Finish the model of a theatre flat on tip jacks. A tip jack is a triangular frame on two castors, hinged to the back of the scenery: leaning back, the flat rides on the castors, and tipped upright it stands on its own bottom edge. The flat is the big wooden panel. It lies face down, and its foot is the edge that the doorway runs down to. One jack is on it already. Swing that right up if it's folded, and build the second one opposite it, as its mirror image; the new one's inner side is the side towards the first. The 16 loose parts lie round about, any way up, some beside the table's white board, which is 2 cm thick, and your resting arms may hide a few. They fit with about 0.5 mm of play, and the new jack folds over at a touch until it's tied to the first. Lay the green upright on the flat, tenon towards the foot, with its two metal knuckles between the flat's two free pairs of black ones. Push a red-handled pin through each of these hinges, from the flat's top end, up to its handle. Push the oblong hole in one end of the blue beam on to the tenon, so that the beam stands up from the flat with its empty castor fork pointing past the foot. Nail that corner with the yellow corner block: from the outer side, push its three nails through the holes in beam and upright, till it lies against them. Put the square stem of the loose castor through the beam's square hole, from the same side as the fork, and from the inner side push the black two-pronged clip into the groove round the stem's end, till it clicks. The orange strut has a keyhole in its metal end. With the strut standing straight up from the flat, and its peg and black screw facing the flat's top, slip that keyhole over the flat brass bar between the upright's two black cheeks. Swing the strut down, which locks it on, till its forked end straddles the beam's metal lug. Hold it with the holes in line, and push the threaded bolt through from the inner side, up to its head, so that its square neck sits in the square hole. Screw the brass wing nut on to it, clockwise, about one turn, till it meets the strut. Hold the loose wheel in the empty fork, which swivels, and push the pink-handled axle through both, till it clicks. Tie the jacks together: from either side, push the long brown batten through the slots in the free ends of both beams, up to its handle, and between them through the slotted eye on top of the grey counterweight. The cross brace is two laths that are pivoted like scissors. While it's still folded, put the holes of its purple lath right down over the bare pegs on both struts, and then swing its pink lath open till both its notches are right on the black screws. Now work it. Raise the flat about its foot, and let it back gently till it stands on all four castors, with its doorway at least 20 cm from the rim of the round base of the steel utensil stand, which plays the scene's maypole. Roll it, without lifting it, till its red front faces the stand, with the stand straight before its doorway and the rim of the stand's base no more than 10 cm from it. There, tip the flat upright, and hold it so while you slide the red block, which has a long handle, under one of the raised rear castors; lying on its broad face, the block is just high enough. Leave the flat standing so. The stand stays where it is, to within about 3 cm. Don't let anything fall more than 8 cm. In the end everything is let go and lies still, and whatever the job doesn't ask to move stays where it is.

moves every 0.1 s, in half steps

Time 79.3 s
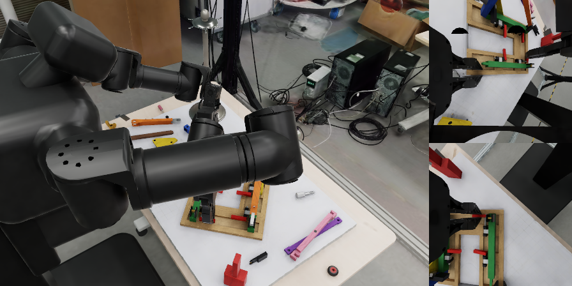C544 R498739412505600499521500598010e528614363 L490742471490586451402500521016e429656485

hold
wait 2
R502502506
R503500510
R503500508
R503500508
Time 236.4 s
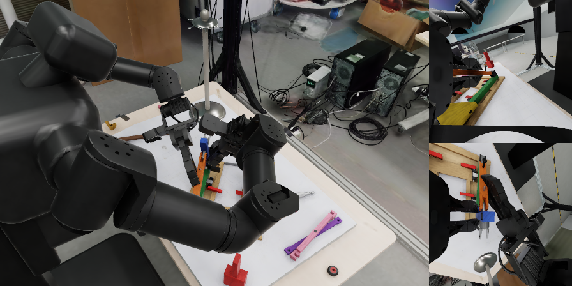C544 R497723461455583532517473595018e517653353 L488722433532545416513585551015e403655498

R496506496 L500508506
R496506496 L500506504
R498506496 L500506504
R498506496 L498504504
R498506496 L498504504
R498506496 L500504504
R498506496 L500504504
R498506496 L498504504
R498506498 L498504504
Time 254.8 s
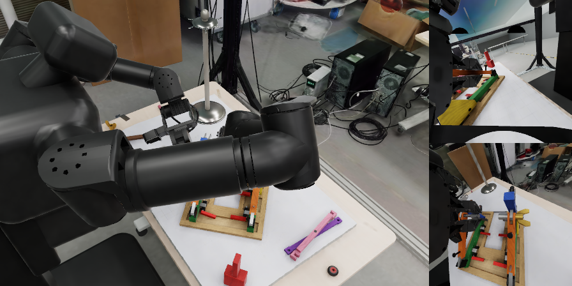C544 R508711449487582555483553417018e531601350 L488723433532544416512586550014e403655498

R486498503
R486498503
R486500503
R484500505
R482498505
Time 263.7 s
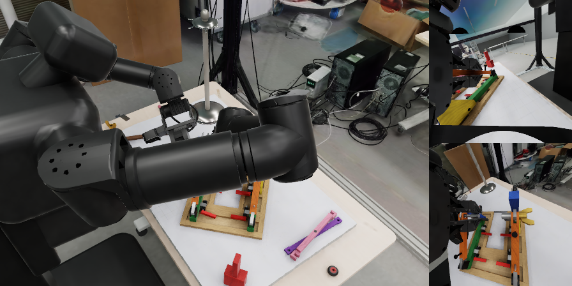C544 R506712450490583555482553417018e530600353 L487723433532544416512586550014e403655498

R472496504502494504490
R474496504502494504490
R476496502502494504490
R478496502502494506490
R480498502502496506490
R482498501
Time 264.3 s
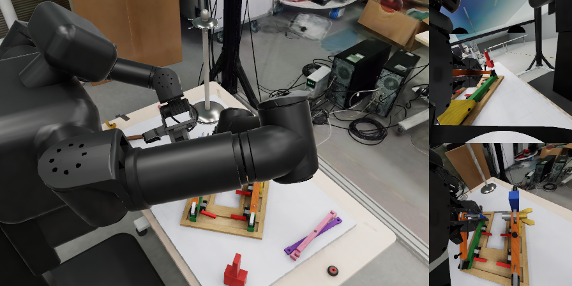C544 R506712450489583555482553417018e530601353 L487723433532544416512586550014e403655498

R484498501
R486498499
R488498499
R490498499
R492498499
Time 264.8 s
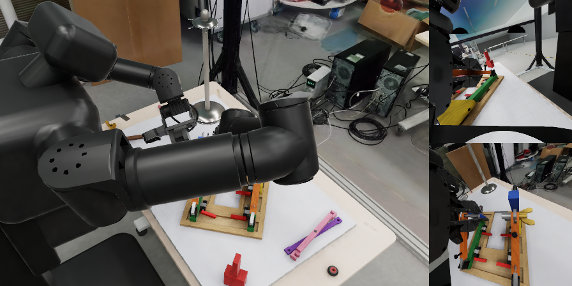C544 R506712450488582556482553417018e530601352 L487723433532544416512586550014e403655498

R494498498
R496498498
R498498498
R500500498
R502500496
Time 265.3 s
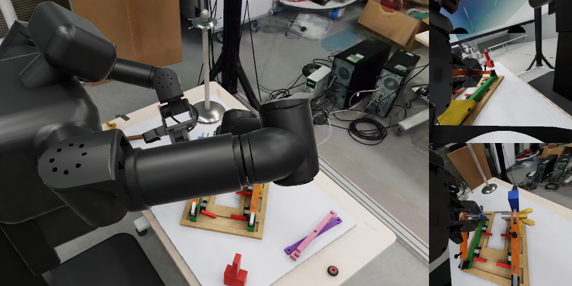C544 R506711450487582556482554417018e530601352 L487723433532544416512586550014e403655498

R504500496
R504500496
R506500496
R508500495
R510500495
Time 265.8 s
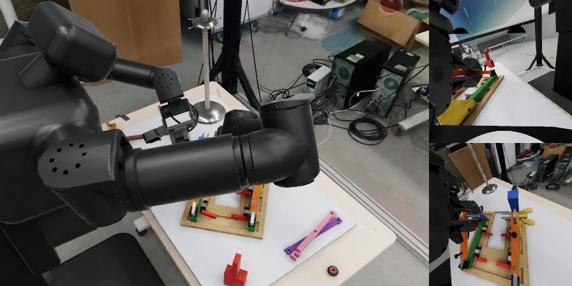C544 R506711450486582556483554417018e531601351 L487723433532544416512586550014e403655498

R508500497502500498490
R508502499504500498490
R506500500
R506500500
R506498500496502500490
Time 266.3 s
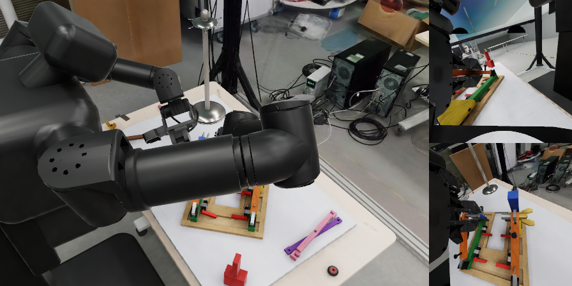C544 R506711450486581557483554418018e531601351 L487723433532544416512586550014e403655498

R504496498492502501490
R504496498494500500490
R502498498496500500490
R502500498500500500490
R500502498504500498490
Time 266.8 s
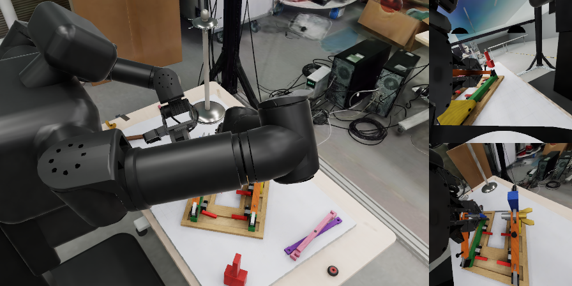C544 R506711450486583554483552416018e530600352 L488723433532544416512586550014e403655498

R500500500
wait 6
R500500500
R498500502
R494500502
R492500505
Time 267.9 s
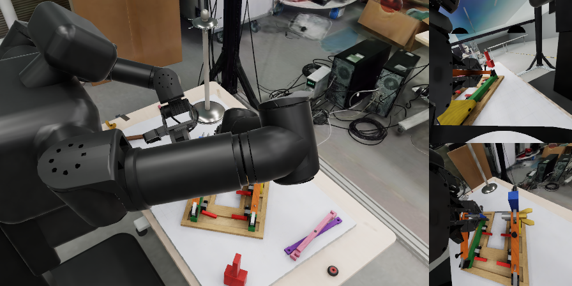C544 R506711450487583555483553417018e530600352 L488723433532544416512586550014e403655498

R490498505
R488498505
R486496505
R484496503
R482496503
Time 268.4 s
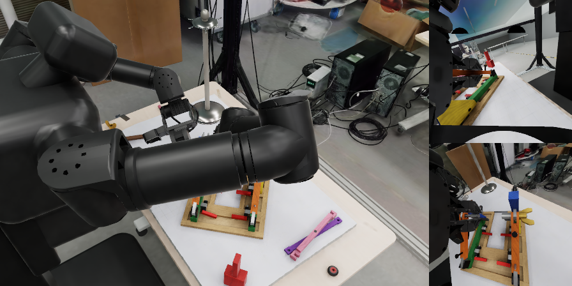C544 R506711450488583555483553417018e530600352 L488723433532544416512586550014e403655498

R480498504
R478498504
R476500506
R474500506
R473498508
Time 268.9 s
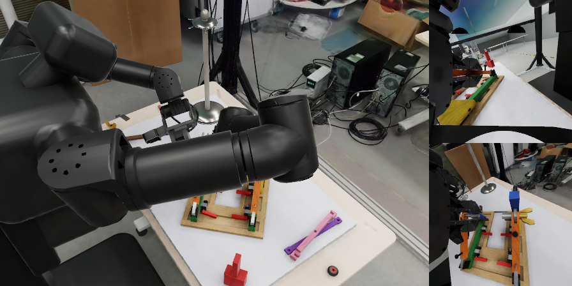C544 R506711450489583555482553417018e530600353 L487723433532544416512586550014e403655498

R471498508
R468496506502496504490
R466496507502496504490
R468496504502496506490
R468496504502494506490
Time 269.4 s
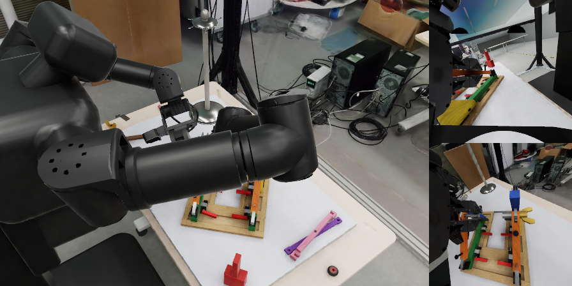C544 R506712450490583555482553417018e530600353 L487723434532544416512586550014e403655498

R468496504500494506490
R468496504500494504490
R468496504500496504490
R470496504500496504490
R470496504500494506490
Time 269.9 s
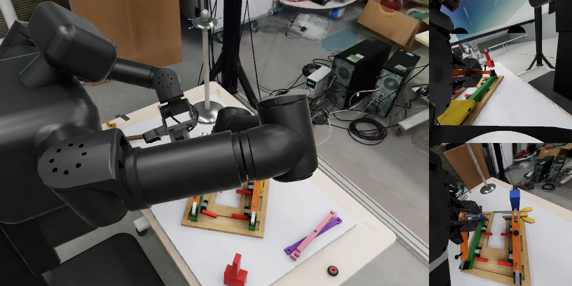C544 R506712450490583555482553417018e530600353 L487723434532544416512586550014e403655498

R470496504500494506490
R470494504502494504490
R470494504502494504490
R470496504500494504490
R470496504500494506490
R470496504500494506490
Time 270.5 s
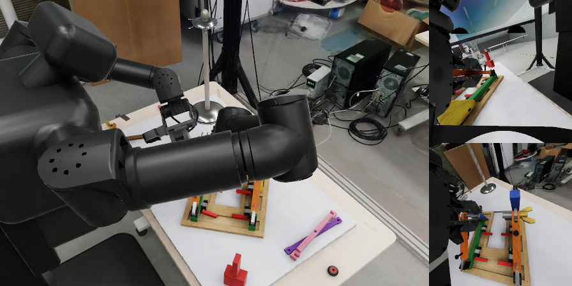C544 R506712450490583555482553417018e530600353 L487723434532544416512586550014e403655498

R470496504502496504490
R472496504502496504490
R474496504500494504490
R476496504500494506490
R478496502500496506490
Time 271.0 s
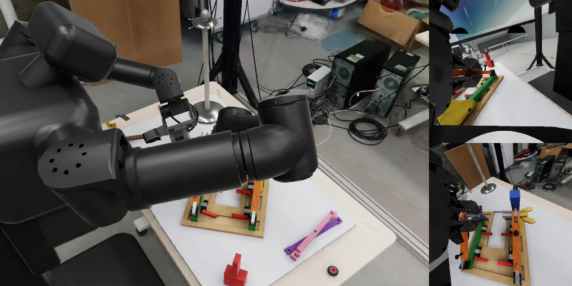C544 R506711450490583555482553417018e530600353 L487723434532544416512586550014e403655498

R480496502502496504490
R482496501
R484496501
R486496501
R488498501
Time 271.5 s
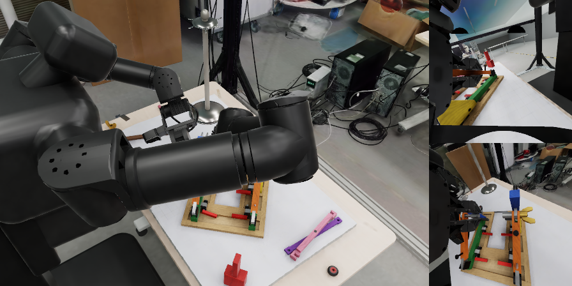C544 R506711450489582556482554417018e530601353 L487723434532544416512586550014e403655498

R490498501
R492498499
R494498498
R496498498
hold
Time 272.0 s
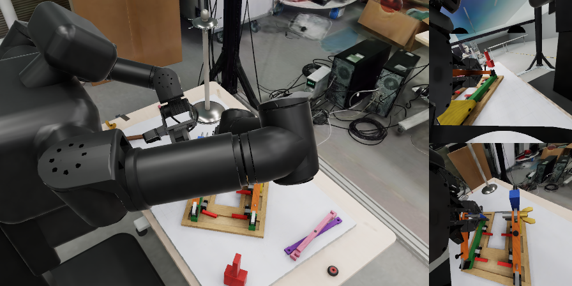C544 R506711450488582556483554418018e530601352 L487723434532544416512586550014e403655498

R498498498
R502500498
hold
R504500498
R506500498
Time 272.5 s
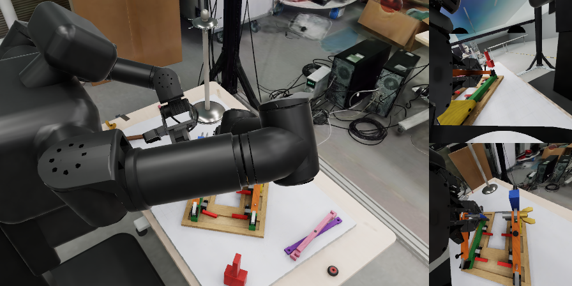C544 R506711450487582556483554418018e530601352 L487723433532544416512586550014e403655498

R508500495
R508500497502500500490
R506502500
R506500502
R504500502
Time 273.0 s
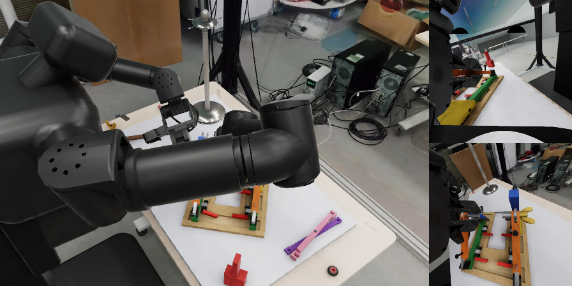C544 R506711450486581557483555418018e531601351 L488723433532544416512586550014e403655498

R504498502496502500490
R504496502492502501490
R502496500494500500490
R502496500496500500490
R500498500500500500490
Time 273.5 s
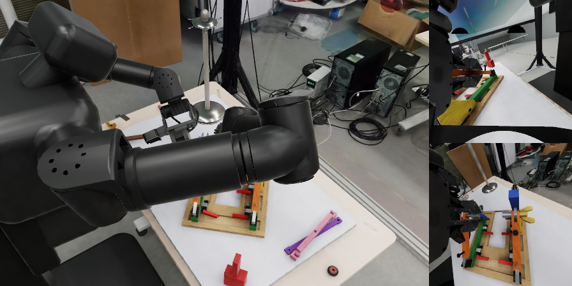C544 R506711450486583554483552416018e530600352 L488723433532544416512586550014e403655498

R500500500502500498490
R500500502
R500500502502500500490
hold
hold
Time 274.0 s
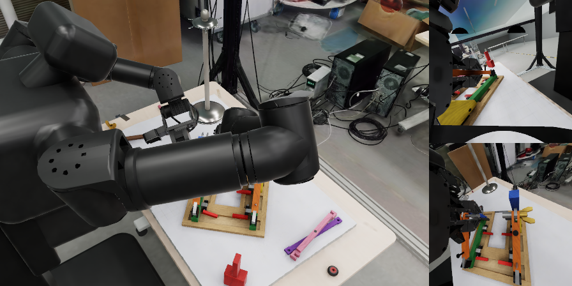C544 R506711450487582555483553417018e530600352 L488723433532544416512586550014e403655498

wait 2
R498500502
R498498504
R496498504
R494498504
R490496505
R488496505
R486496503
R484498503
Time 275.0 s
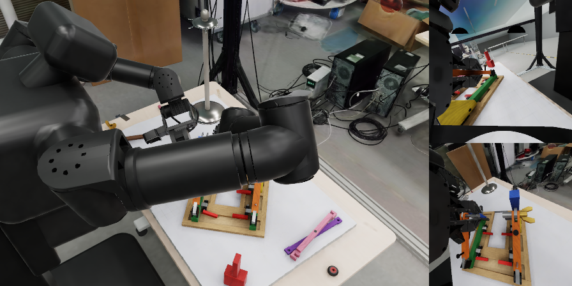C544 R506711450488583555482553417018e530600352 L488723433532544416512586550014e403655498

R482498505
R480500506
R478500506
R477498508
R477498508
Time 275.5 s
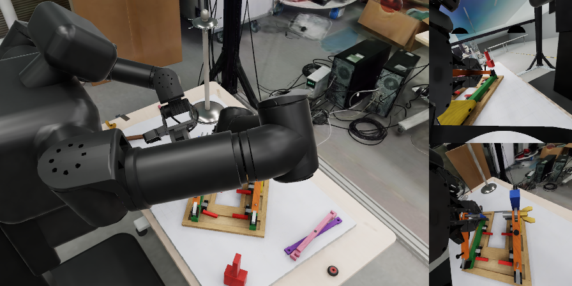C544 R506711450489583555482553417018e530600353 L488723433532544416512586550014e403655498

R475496508
R473494508
R470494506
R468496506
R466496507502496504490
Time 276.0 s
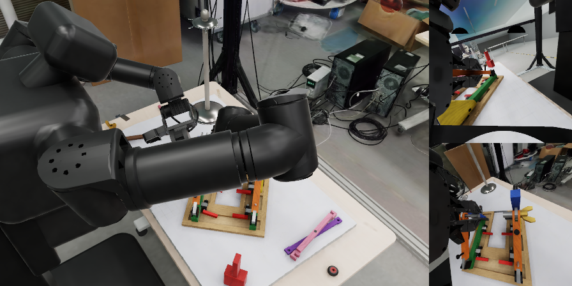C544 R505711450490583555482553417018e530600353 L487723433532544416512586550014e403655498

R466496507502496504490
R466496507500494504490
R466496507500494504490
R468496506500494506490
R468496506502494506490
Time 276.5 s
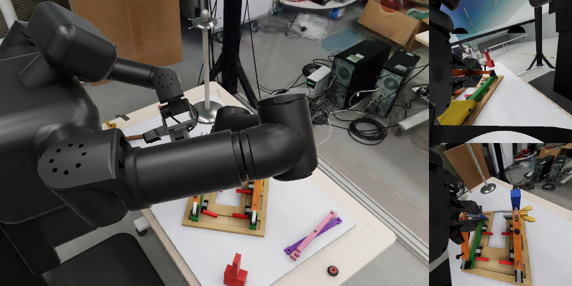C544 R505711450490583555482553417018e530600354 L487723434532544416512586550014e403655498

R468494506502494506490
R468494506502494504490
R468494506500494504490
R468494506500494504490
R468494506500494506490
R468496506502496506490
R468496506502496506490
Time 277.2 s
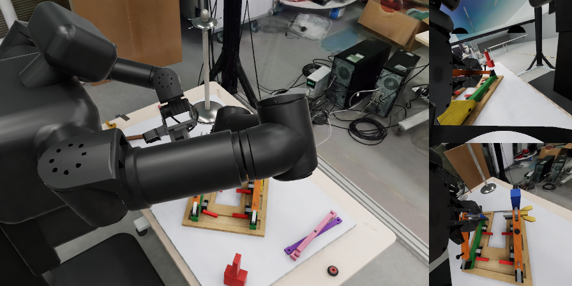C544 R505711450490583555482553417018e530600354 L487723434532544416512586550014e403655498

R468494504502494504490
R468494504500494504490
R470494504500494506490
R474494504500494506490
R476494504502494504490
R478494504502496504490
